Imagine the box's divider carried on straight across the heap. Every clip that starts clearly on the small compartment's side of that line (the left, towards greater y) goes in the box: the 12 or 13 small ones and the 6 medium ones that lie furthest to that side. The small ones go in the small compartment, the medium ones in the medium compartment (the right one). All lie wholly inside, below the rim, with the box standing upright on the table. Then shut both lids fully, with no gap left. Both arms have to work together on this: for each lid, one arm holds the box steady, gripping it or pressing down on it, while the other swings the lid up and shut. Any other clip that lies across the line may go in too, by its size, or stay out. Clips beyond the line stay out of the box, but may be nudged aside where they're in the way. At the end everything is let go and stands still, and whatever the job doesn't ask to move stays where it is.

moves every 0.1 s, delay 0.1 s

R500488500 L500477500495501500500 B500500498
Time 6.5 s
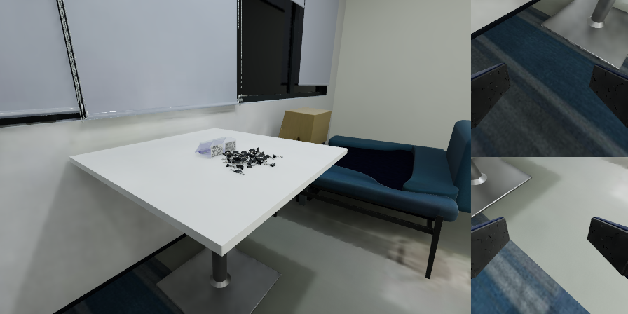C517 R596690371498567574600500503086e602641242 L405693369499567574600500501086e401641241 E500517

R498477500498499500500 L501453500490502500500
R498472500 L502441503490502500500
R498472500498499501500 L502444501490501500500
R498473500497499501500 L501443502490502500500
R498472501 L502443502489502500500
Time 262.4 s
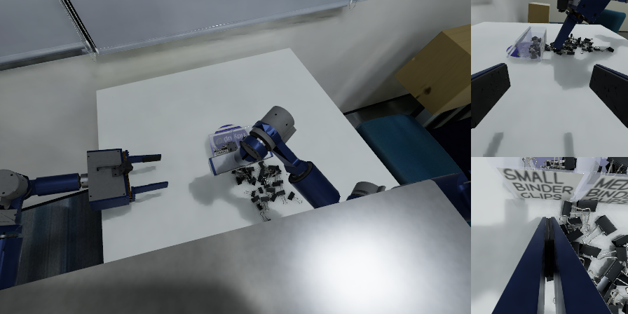C559 R501661337485590540594500534000e569626282 L452647324587535533536500407086e397632230 E486558

R500505500
R500503500
R500502500
R500503500
R500504500
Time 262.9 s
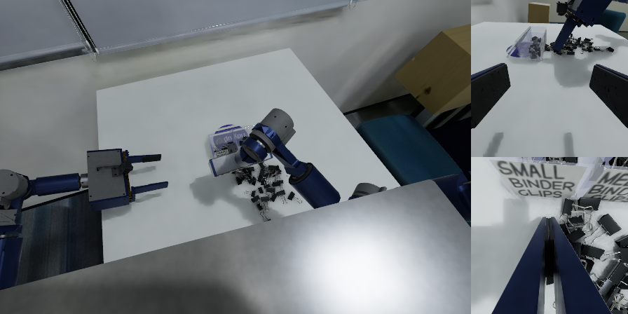C559 R501663337485590540594500534000e569627281 L452647324587535533536500407086e397632230 E486558

R500504500
R500504500
R500503500
hold
hold
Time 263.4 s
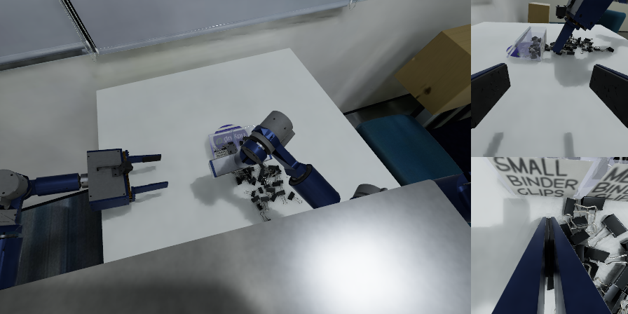C559 R500664337485590541594500534000e570627281 L452647324587535533536500407086e397632230 E486558

hold
R500499500
R500498500
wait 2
R498500500
R496500500
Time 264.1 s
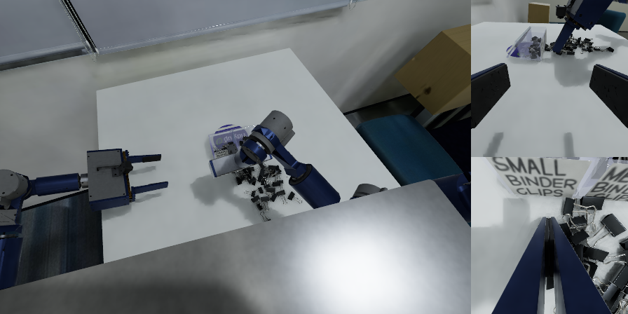C559 R501664337485590541594500534000e570627281 L452647324587535533536500407086e397632230 E486558

R495500501
R496499501
R496499500
R496499500
R496500501
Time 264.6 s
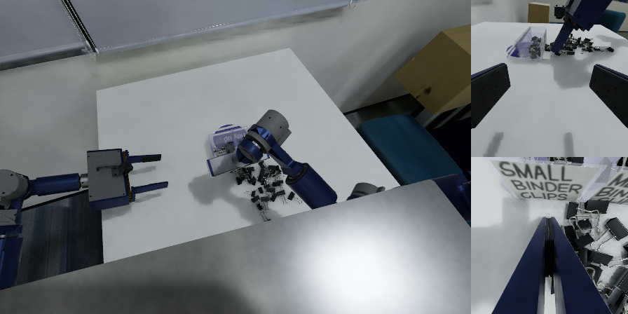C559 R499664338486590541594500534000e568626281 L452647324587535533536500407086e397632230 E486558

R496500501
R497499500
R497499500
R496500501
R496500501
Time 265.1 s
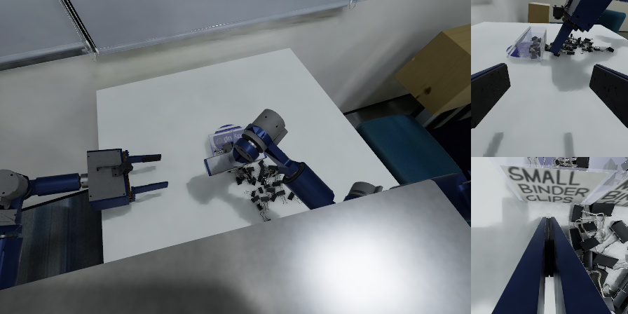C559 R497664338486590541594500534000e567626282 L452647324587535533536500407086e397632230 E486558

R496500501
R497500500
hold
hold
hold
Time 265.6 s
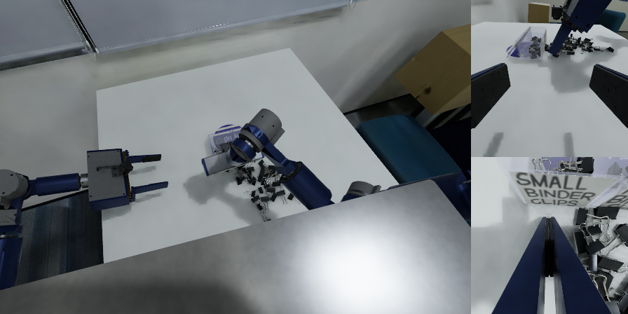C559 R496664339486590541594500534000e566625282 L452647324587535533536500407086e397632230 E486558

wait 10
R501496500498495499500
R501491499496490498500
R501493499495486497526
R501496499494484497526
R501498499493484497512
R501498499494484496500
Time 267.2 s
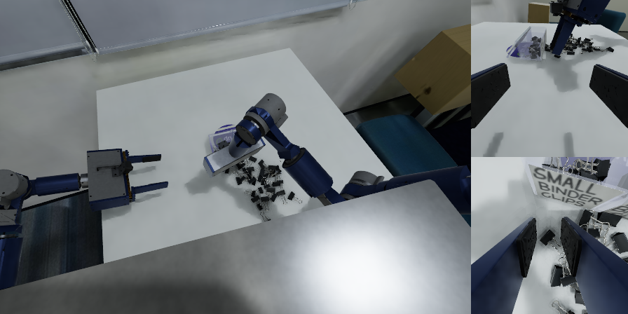C559 R496662336482594528584500555025e566623288 L452647324587535533536500407086e397632230 E486558

R502498499495484495500
R502498499495484495500
R501498499495484495500
R501498499495484495500
R501498499496484494500
